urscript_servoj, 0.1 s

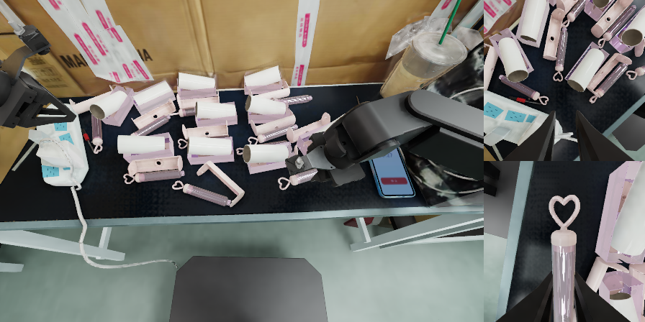R joints -46 42 67 -111 -51 47 76, 419 -124 66, 4 21 -98, 94 32 11, 20. L joints 15 -71 -16 110 75 -16 -71, 479 356 181, 33 -27 -90, -64 -77 0, 22. Torso joints 77. Base. Camera 217 24 484, 48 1 -88, 2 -100 0
servoj([-0.7978, 0.7293, 1.1720, -1.9337, -0.8831, 0.8267, 1.3342]) # right
rq_move(204) # right
servoj([0.2643, -1.2415, -0.2718, 1.9133, 1.3029, -0.2735, -1.2420]) # left
rq_move(200) # left
set_torso([0.077])
set_base([0.000, 0.000, 0.0000])

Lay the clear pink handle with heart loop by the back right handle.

servoj([-0.9330, 0.7619, 1.2412, -1.9907, -0.9740, 0.7729, 1.3443]) # right
rq_move(255) # right
rq_move(203) # left
set_base([0.000, 0.000, 0.0006])
